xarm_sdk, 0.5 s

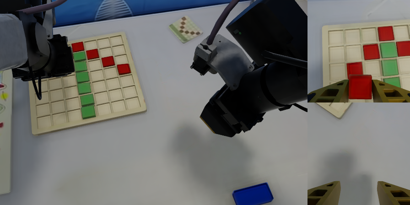R 213 -84 90, 40 29 -87, 57 -82 -1, 40. L 405 170 58, 56 -7 -83, -9 -100 2, 23. Camera -40 95 546, 53 -15 -84, -27 -96 0
right.set_servo_cartesian([213.3, -83.7, 89.8, -179.3, -29.4, 34.2])
right.set_gripper_position(366)
left.set_servo_cartesian([405.1, 169.6, 57.6, 178.8, -34.1, -4.5])
left.set_gripper_position(206)

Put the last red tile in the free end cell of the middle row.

right.set_servo_cartesian([213.2, -83.6, 89.9, -179.3, -29.3, 34.2])
right.set_gripper_position(367)
left.set_servo_cartesian([398.8, 196.3, 38.8, 179.3, -31.5, 2.8])
left.set_gripper_position(0)
